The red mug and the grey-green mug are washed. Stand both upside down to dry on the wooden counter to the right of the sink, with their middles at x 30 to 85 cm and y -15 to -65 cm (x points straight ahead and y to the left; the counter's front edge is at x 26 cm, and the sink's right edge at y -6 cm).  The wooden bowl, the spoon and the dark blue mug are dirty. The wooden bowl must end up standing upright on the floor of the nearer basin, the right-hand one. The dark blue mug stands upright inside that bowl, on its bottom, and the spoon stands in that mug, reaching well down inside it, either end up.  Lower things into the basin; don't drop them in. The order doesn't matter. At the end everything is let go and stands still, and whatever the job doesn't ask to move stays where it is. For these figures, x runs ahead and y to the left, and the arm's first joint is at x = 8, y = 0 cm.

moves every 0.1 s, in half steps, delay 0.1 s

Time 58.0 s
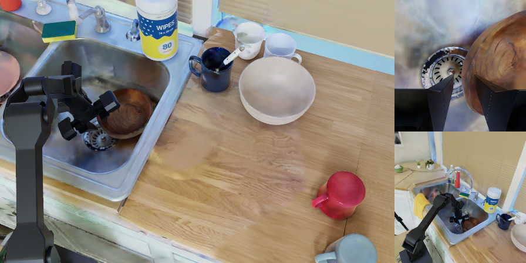C560 R426764407525596513584472547031

R491432492503504502500
R523420501510514507500
R556414510516522508500
R587410516519532508505
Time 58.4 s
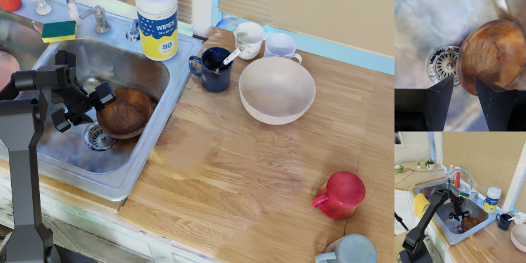C560 R428751407523596515587472540031

R596410518521534509505
R602410519523536508500
R605412519523536508500
R603414517526534508500
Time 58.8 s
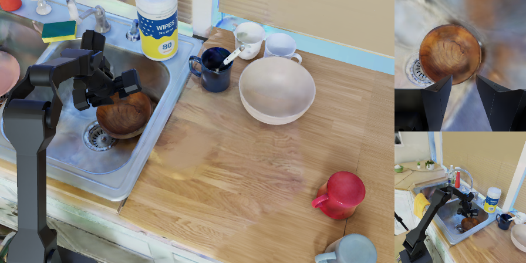C560 R447733411523594524595473514036

R603412517527534506500
R604410516529532507500
R603408515530532505500
R601408514533530505500
